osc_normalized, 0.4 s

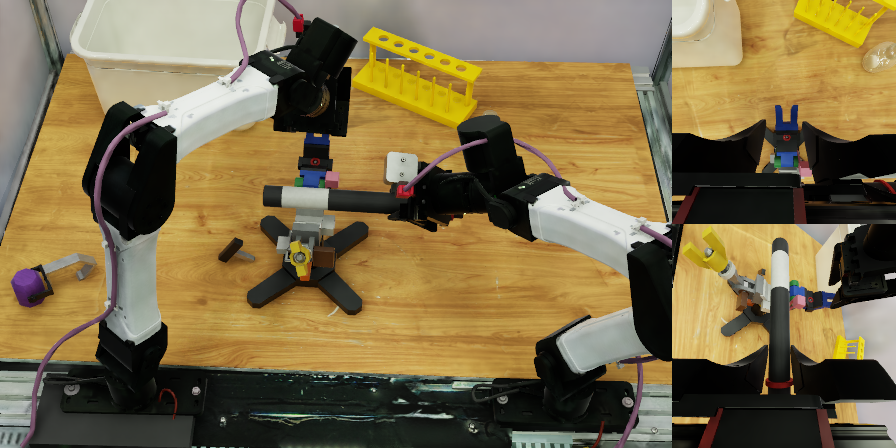R 237 -62 175, 30 85 -43, 86 -5 50, 32. L 381 61 194, 71 -6 -70, -8 -100 1, 58. Camera -668 0 1199, 64 2 -77, 3 -100 0

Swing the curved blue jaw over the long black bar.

[0.009, -0.012, -0.110, 0.011, 0.000, -0.013, 1.00, -0.003, 0.001, -0.004, 0.000, 0.000, 0.000, -0.29]
